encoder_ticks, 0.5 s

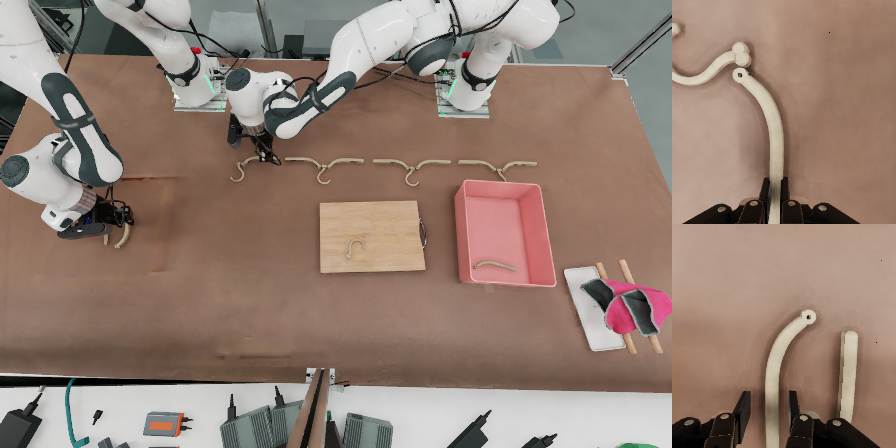R joints -7 26 -7 -125 7 151 -31, 540 -669 23, 0 0 -100, 19 -98 0, 35. L joints -60 69 -19 -49 21 114 12, 281 -214 16, 0 0 -100, -100 0 0, 11. Camera 839 27 932, -32 0 -95, -1 100 0
1966,2347,1963,629,2123,3770,1698,35,1364,2838,1827,1493,2282,3344,2189,11

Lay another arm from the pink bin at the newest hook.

1963,2368,1968,649,2129,3771,1694,35,1363,2838,1830,1494,2282,3345,2194,0
